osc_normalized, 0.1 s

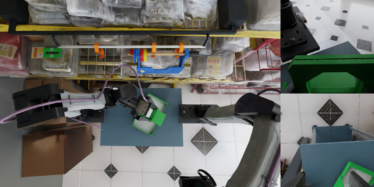R -252 -166 235, -19 11 -98, 2 99 11, 43. L -11 -50 107, -45 -82 -36, -89 46 6, 64. Camera 0 -4 775, 13 2 -99, 1 -100 -2

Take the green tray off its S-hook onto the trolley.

[0.000, 0.000, 0.000, 0.000, 0.000, 0.000, 0.01, -0.004, 0.001, -0.080, 0.016, 0.009, -0.021, 0.49]
